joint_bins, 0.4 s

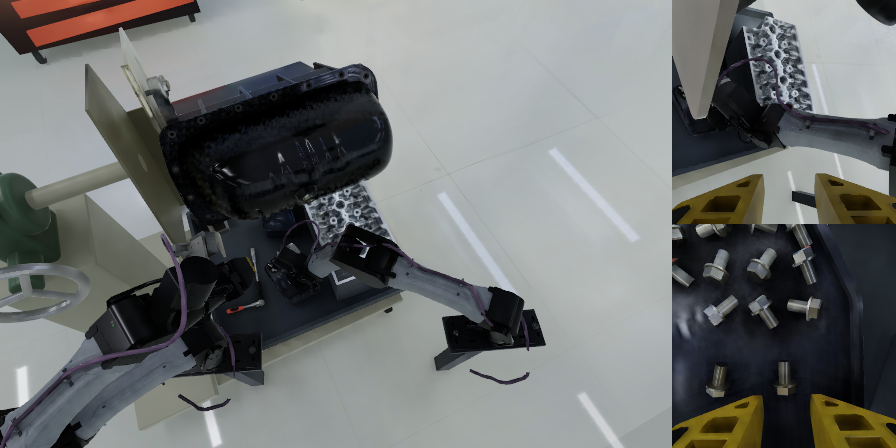R joints 61 181 118 -6 10 24, 285 140 195, 32 22 -92, 57 -82 0, 24. L joints -54 15 33 -59 -17 -63, 128 214 662, 66 -41 -63, 5 -81 58, 26. Camera -158 40 1353, 47 -2 -88, -8 -100 -2

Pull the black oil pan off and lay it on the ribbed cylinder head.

122 86 72 160 115 120 64 186 121 124 136 181 161 69
